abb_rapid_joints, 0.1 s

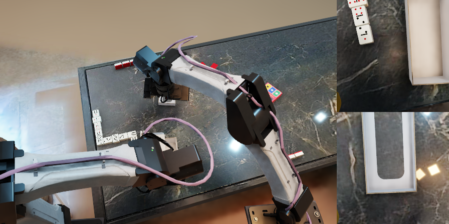R joints 42 135 120 -61 18 49, 413 -4 75, 37 -9 -92, -16 -99 3, 94. L joints -76 89 65 -62 -22 -76, 126 51 114, 39 2 -92, 1 -100 -2, 94. Camera -124 33 792, 54 -4 -84, -8 -100 0
T_ROB_R: MoveAbsJ [42.1,135.0,119.5,-61.3,18.2,48.9], vmax, fine, tool0;
T_ROB_R: g_MoveTo 93.8;
T_ROB_L: MoveAbsJ [-76.2,88.7,65.1,-61.6,-22.1,-75.6], vmax, fine, tool0;
T_ROB_L: g_MoveTo 94.4;

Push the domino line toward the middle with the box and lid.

T_ROB_R: MoveAbsJ [42.0,135.2,119.4,-60.7,16.7,48.0], vmax, fine, tool0;
T_ROB_R: g_MoveTo 94.4;
T_ROB_L: MoveAbsJ [-78.6,93.0,68.0,-60.9,-24.5,-80.3], vmax, fine, tool0;
